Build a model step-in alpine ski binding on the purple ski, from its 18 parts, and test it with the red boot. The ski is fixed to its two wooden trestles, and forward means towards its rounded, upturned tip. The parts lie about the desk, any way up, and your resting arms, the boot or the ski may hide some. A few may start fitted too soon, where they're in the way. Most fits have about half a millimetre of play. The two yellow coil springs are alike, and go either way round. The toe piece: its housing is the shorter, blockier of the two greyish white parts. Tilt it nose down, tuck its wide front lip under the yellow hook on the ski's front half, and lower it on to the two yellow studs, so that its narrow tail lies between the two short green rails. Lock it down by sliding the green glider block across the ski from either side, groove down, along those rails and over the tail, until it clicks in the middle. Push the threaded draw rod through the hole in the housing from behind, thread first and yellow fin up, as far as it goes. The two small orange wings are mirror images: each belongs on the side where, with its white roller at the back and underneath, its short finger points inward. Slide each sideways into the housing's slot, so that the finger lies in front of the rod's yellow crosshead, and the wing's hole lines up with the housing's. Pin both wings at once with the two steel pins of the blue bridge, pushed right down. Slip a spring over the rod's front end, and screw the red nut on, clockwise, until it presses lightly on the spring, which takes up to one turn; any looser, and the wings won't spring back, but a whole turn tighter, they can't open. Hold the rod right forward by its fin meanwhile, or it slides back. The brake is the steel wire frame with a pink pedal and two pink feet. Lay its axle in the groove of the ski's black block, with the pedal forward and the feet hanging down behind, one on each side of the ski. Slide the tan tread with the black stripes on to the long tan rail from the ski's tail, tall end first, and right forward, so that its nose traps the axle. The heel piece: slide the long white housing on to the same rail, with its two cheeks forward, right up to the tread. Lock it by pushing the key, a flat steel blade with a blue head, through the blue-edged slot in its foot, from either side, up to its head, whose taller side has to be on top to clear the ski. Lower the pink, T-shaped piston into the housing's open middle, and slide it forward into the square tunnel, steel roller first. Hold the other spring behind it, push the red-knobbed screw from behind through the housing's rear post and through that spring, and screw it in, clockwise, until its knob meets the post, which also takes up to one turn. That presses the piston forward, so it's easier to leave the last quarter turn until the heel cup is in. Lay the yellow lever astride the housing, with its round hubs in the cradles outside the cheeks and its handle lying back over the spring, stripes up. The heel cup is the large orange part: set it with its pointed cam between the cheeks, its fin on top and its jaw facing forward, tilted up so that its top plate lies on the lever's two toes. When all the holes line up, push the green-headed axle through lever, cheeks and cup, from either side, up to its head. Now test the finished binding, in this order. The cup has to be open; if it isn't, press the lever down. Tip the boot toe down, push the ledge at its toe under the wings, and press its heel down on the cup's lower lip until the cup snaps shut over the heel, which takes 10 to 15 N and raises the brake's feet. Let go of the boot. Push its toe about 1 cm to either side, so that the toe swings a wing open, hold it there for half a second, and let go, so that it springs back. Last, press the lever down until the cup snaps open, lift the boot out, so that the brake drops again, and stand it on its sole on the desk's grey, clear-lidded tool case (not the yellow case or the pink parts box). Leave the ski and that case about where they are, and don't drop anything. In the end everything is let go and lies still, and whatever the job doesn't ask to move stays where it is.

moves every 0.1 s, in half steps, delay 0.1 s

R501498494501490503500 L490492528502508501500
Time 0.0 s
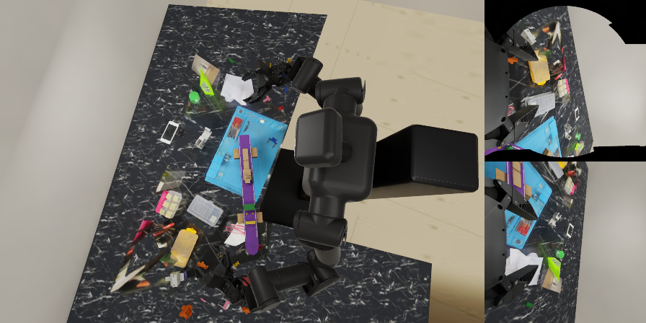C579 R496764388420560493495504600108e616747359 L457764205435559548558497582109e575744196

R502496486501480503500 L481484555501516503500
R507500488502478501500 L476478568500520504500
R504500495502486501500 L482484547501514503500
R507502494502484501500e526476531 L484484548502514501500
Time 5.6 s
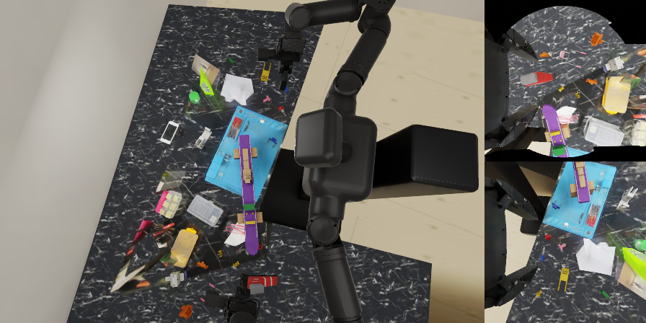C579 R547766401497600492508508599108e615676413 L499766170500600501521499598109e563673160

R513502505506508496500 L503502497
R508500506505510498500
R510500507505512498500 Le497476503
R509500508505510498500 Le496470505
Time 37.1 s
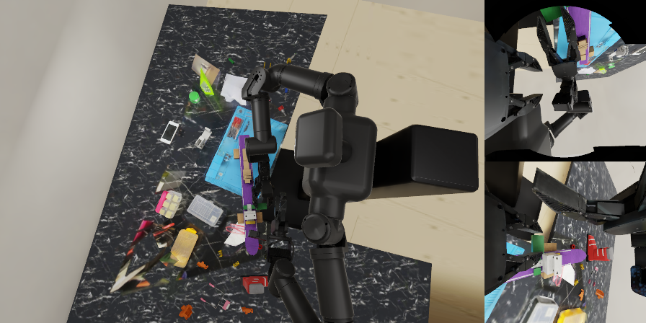C579 R524797252504571430400500494052e526719375 L544760268509516598504401516062e556680160

L536540517514482467500
L538546518514484467500
L539558516513486469500
L535560515510488472500
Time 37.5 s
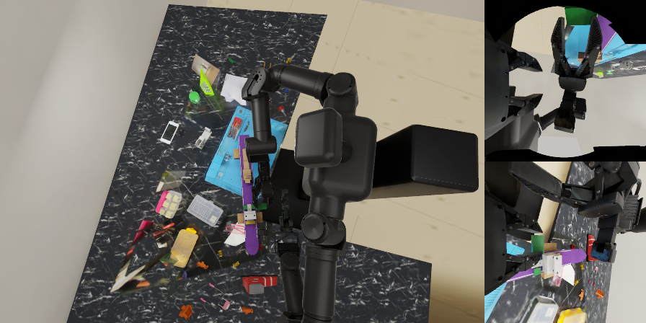C579 R524797252504571430400500494052e526719375 L549768272498503600481402503062e545692162

L533552510508492477500
L525542506507494483500
L519538506504494486500
L517532505502496490500
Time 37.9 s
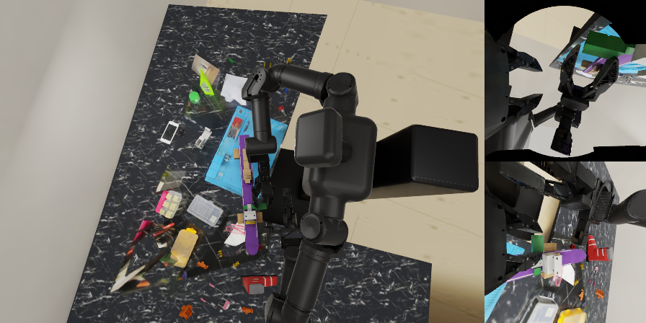C579 R524797252504571430400500494052e526719375 L552776274491498600469405496062e537705167

L516524503503496493500e478534521
L512522503503498493500e481528520
L512518503501500494500
L506514501
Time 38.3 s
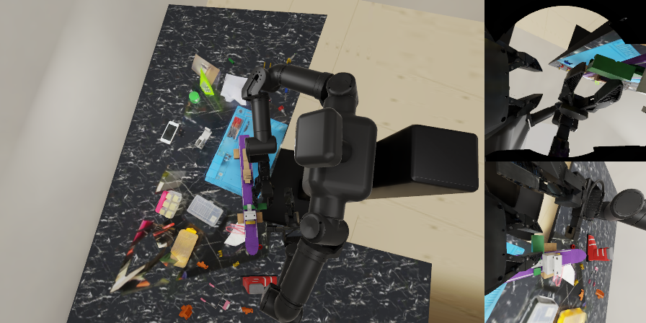C579 R524797252504571430400500494052e526719375 L554780275489497599464407493062e533711171

L508512501502498496500
L506514502
L508514501502498496500
L506512501
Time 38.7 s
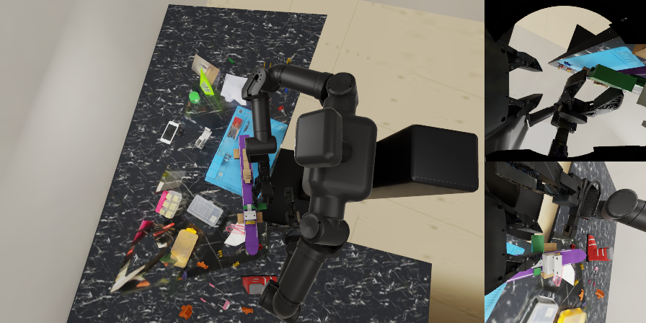C579 R524797252504571430400500494052e526719375 L555782275487496599463408491062e533714172

L506508501
L503504499
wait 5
R502502501
R504504502496500498500
R499504502
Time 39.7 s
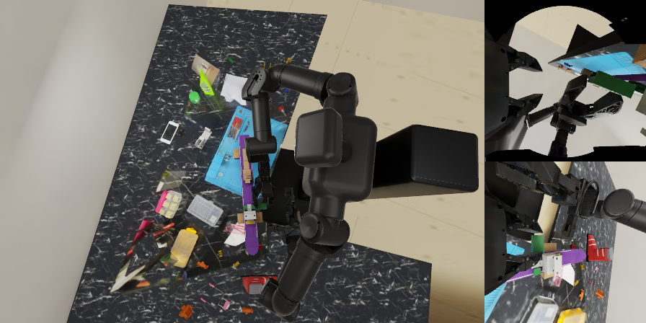C579 R525796251505570429400500493052e526719376 L556783275487496599462408491062e533715173

R495506507
R490500502
R487500501
R482500501
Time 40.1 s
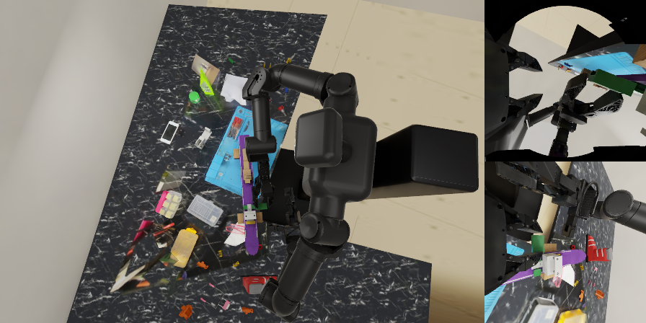C579 R524797251505570429400501493052e526719376 L556783275487496599462408491062e533715173

R480500500
R484500502
R490500502
R490500502
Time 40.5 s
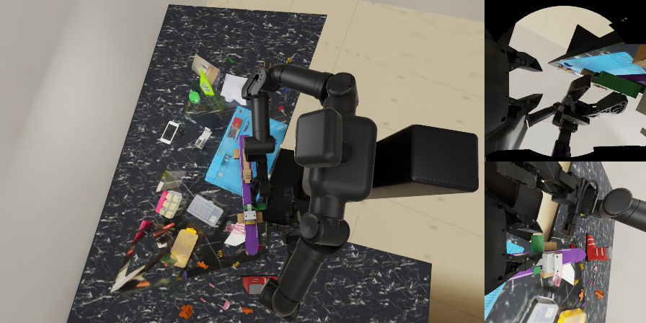C579 R523797251506570429400501493052e526719376 L556783275487496599462408491062e533715173

R490500502
R490500502
R490500502
R490500502
R491500501
R493500501
R493500501
R493500501
R493500501
R493500501
R493500501
R493500501
R493500501
R494500499
R496500500
R499500502
R504500502
R504498502
R506498502
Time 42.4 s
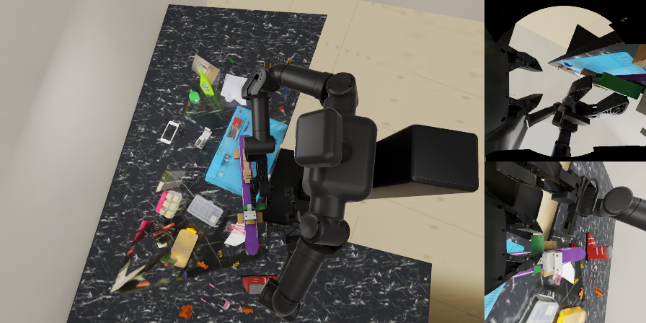C579 R522797251504570429400500494052e526719376 L556783275487496599462408491062e533715173

R507498503
R505500504
R505502504
R503504503
R504504502
